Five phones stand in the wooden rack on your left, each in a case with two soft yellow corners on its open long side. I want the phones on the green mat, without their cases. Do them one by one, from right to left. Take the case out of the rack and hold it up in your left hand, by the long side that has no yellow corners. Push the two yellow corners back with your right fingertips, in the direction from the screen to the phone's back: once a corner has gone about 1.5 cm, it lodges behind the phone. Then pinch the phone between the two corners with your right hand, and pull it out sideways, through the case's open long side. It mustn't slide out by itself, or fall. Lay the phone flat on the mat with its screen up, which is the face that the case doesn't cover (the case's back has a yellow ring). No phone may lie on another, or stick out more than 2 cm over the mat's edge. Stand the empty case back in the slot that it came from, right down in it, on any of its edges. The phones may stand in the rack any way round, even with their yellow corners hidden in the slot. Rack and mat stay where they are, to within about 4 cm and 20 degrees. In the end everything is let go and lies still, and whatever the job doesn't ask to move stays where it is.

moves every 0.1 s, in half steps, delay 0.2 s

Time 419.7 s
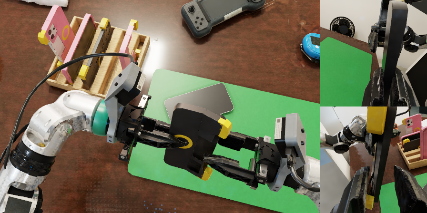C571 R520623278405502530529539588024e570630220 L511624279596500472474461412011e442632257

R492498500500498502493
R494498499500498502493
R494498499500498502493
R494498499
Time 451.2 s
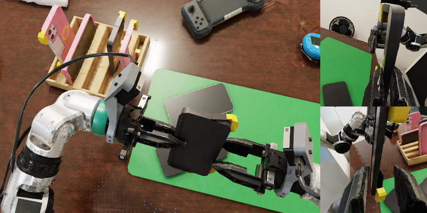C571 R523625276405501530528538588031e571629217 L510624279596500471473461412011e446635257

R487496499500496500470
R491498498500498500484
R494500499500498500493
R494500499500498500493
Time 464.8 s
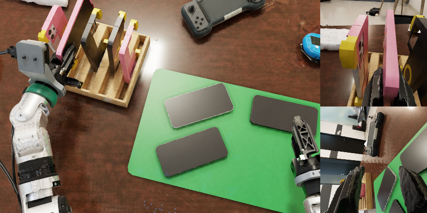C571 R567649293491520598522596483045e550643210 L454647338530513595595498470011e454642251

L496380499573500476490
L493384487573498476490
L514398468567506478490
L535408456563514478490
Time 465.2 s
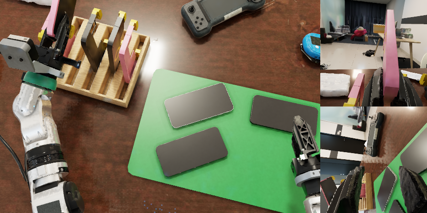C571 R567649293491520598522596483045e550643211 L456627341529470591595498469011e457640256

L586442451540530485490
L619470452519540492490
L644484449508550498490
L652484445506554501490
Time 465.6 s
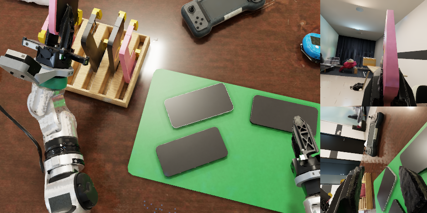C571 R567649293491520598522596482045e549643211 L464614335532441575591496458011e463639258

L640494446495558495490
L630506448484564493490
L612512449477566489490
L601514448472566485490
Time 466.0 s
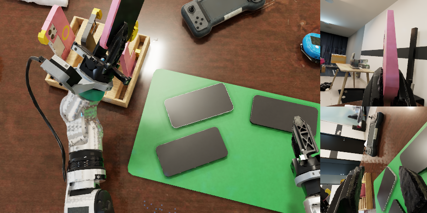C571 R567649293491520598522596482045e549643211 L488614326553442562573494432011e470642253

R492484493509496494500 L590514444470566484490
R485470487516490490500 L587512440468566484490
R469446472530480479500 L583508437468566484490
R457428460541474473500 L578506432468566484490
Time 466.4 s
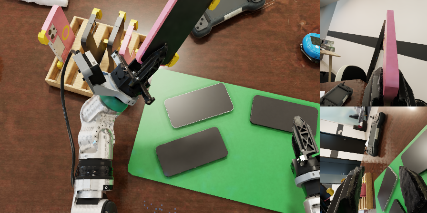C571 R566648292490517598524596485045e549643210 L505618318570447549543475413011e472644250

R446418450548470467500 L571502430468566482490
R443414445550468467500 L568498426468564482490
R442416439550468467500 L561494423468564482490
R443418436550468467500 L557492422467566480490
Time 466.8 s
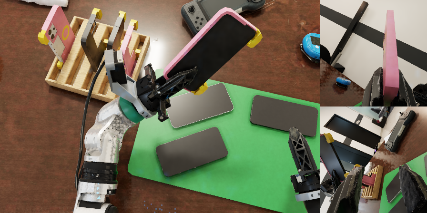C571 R559635285476496597539591514045e549642204 L517621308581450532507455411011e472644249

R453432441545474470500 L549490422467566480490
R460444447537478474500 L543486423465566481490
R478466466523488485500 L535482433470558482490
R490482480512494491500 L526480441474552483490
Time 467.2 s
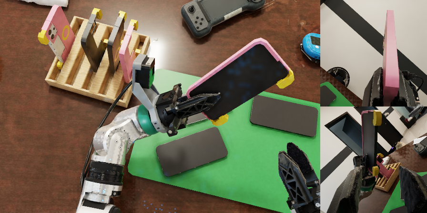C571 R549622275456475586549574546045e550640197 L526622297585449512473439426011e473644249

R498496492 L516482460484534485490
R503502495 L509484474491522488490
R503504497 L503484487496510491490
R504504499 L502484489498508492490
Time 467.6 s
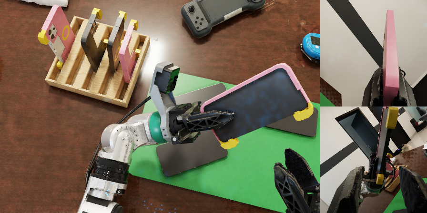C571 R547618272450470582550567555045e550639196 L530621289583445499454431444011e474643251

R506504499 L500484492498504492490
R504504499 L501484494500504492490
R504504499 L501484494500504492490
R504502499 L501490496501502494490
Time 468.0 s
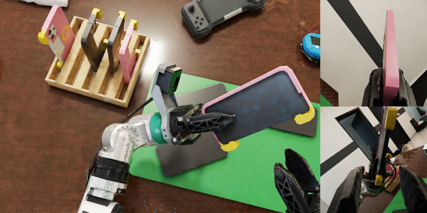C571 R547618271451470582551567555045e550639196 L530621288583444497452431446011e474643251

L501494496
L502496498
hold
hold
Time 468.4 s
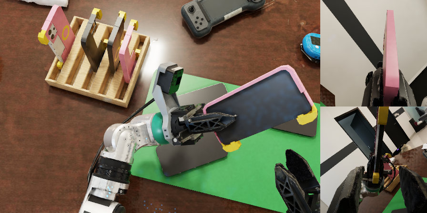C571 R547619271451471582551567554045e550639195 L530619288581442496450432446011e475643251

hold
R495494507
R491490516500498500500
R480480533498496498489
R469476546498494498489
R464476551498494498494
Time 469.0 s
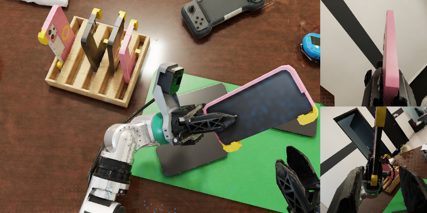C571 R547618273451471582551567554043e551640197 L530619287581442496449433446011e475643251

R462480551
R468486540
R474492530
R483498518498498500465
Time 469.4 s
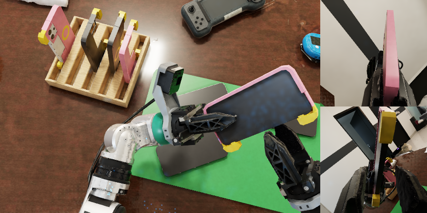C571 R542613282449472582551566554035e553641206 L530619287581442496449433446011e475643251

R490498508500498500465
R495500503500500500481
R495500503500500500494
R495500503500500500493
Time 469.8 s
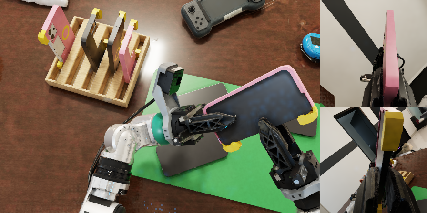C571 R540613285449473582551567554007e552642209 L530619287581442496449433446011e475643251

R497500503500500500493
R496500501
hold
hold
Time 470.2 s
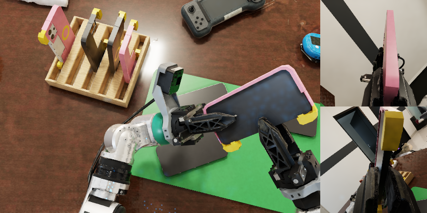C571 R540613285449472582551567554007e552642209 L530619288581442497449433446011e475643251

hold
hold
L500500500500502500524
L500500500500502500524
L502502502498500500518
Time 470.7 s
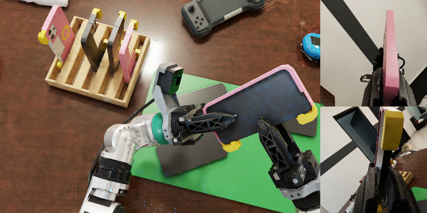C571 R539613285449473582551567554007e552642209 L530619287581441496449433446013e475643251

R504490499 L501506504
R504490499 L501506504
R502492500 L498506502
R500496498 L498504502
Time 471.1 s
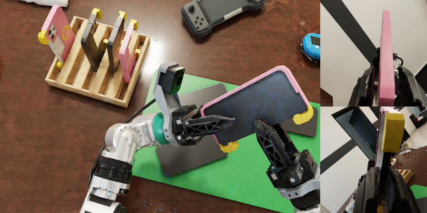C571 R539613286449474582551568553007e552642210 L530618287580441496448434446033e475643251

L498504502
hold
L486512501
L472520502
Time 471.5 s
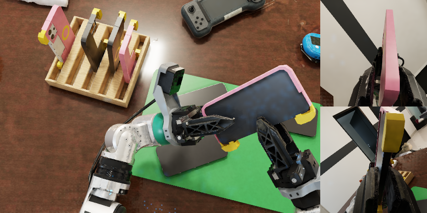C571 R539613285449473582551567554007e552642210 L531619287581441496449433447034e475643251

L453534502
R500500498500498498493 L439544503
R496506491502488491493 L447532511517502513500
R492510483505478485493 L463514518532504524500
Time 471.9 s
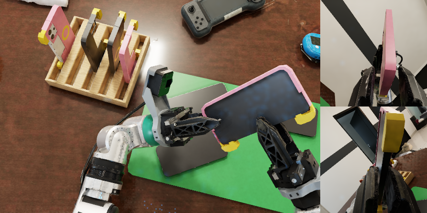C571 R539613285449473582551567554007e553642210 L524623288580441497448433447034e471643251

R492524473505466474493 L482496520546504535500
R491532465507456466493 L492488518552504540500
R488536464508448461493 L490488490554504542500
R489536466508446461493 L484490463556504541500e438482507
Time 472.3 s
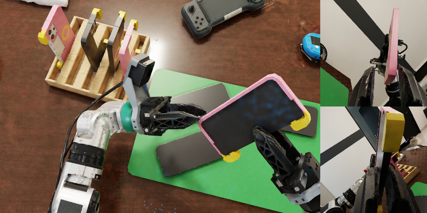C571 R537614281434476571548559565007e558639209 L518625291588456485457437435034e463640257

R490534472508450461493 L477496441553504540500e430490488
R491534475507454464493 L473494430548506535500
R497528484506466472493 L480492445533504522500
R502522491504478479493 L485492466523500513500
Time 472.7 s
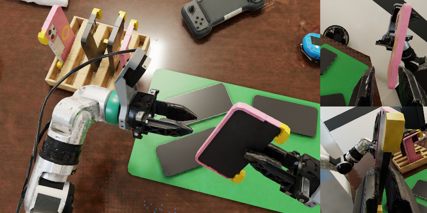C571 R534619275410490542534545583007e568633213 L514625285596488473471451418034e454637259

R506512499501492487493 L490492492511498506500
R507506505499500494493 L493494504507496503500
R508502507 L496496509
R510502508 L496494509
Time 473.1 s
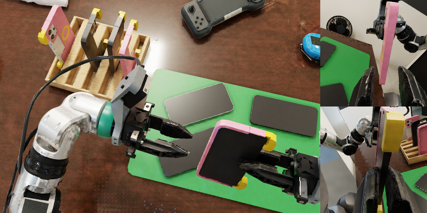C571 R533622272404499528525540588007e571629216 L512624278595500470472459413034e449636257

R509500506 L496494509
R509500506 L495494507
R508500507 L495494507
R505500505 L497496505
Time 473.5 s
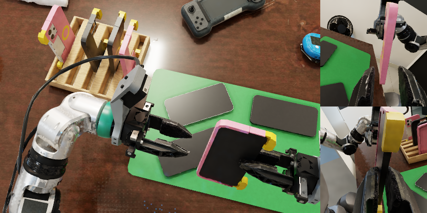C571 R533622272404499528526540588007e571629216 L512624278595500470473460413034e449636257

R503500503
hold
hold
hold
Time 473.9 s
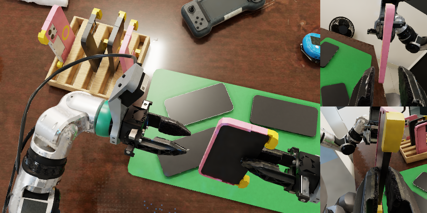C571 R534622273404500530527540588007e571629216 L512624279596500471474460412034e449636257

L510502498
L520502496
L540504487
L555504480
L557506480
L550506483
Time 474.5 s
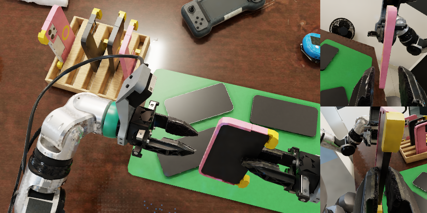C571 R534622273404500530527540588007e571629216 L516623278596499472474460412034e451637257

L532506487
L518506490
L509504494500502502467
L507504494500502500467
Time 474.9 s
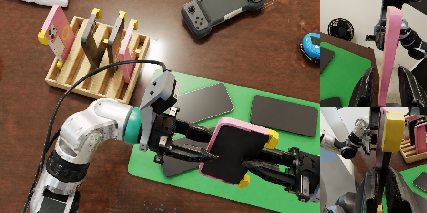C571 R534622273404500530527540588007e571629216 L523624276596500472474460412034e456639257

L505502495498502500481
L505504495498502500491
L505504495500502500490
L505502495500502500490
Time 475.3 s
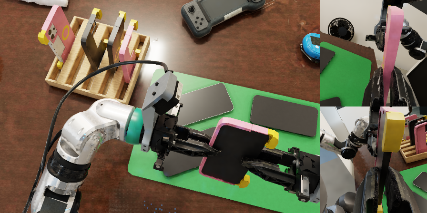C571 R534622273405500530527540588007e571629216 L524624276596500472474460412011e457639257

L503502495
L503502495
L503502495
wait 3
R500500498502498500539
R500500498502498500539
R500502498500500500529 L498496500
R500504500498500500509 L497494503
L497494503
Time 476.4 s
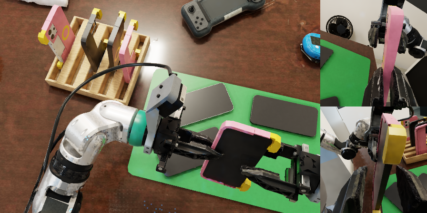C571 R534621273404500529527538588041e571629216 L525625275596501471474459413011e457639257

L498496500
hold
hold
L498498500
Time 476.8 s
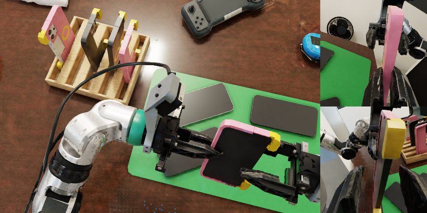C571 R534622273404500529527539588045e571629216 L524624275596500471474460412011e457639257

R502498500 L486498503
R506496501 L475498507
R513490501 L458498513
R521484502 L448498515
R518484500e518476496 L446498518
R514486499e517478494 L450496517
